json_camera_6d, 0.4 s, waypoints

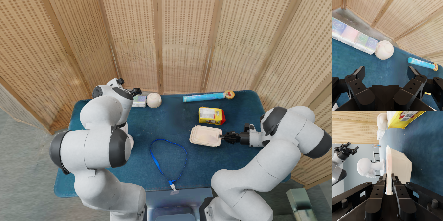R 339 162 1231, -96 -3 29, 22 59 78, 9. L -188 -84 1203, 36 -3 93, 82 -46 -34, 85. Camera 1198, -1 -57 -82
{"right": {"position": [0.339, 0.162, 1.231], "rotation": [0.193, -0.806, 0.560, 0.218, 0.592, 0.776], "gripper": 0.009}, "left": {"position": [-0.188, -0.084, 1.203], "rotation": [-0.435, -0.890, 0.138, 0.824, -0.456, -0.336], "gripper": 0.085}}

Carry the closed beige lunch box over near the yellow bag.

{"right": {"position": [0.339, 0.170, 1.244], "rotation": [0.193, -0.807, 0.558, 0.237, 0.590, 0.772], "gripper": 0.000}, "left": {"position": [-0.188, -0.085, 1.203], "rotation": [-0.436, -0.889, 0.139, 0.824, -0.456, -0.336], "gripper": 0.085}}
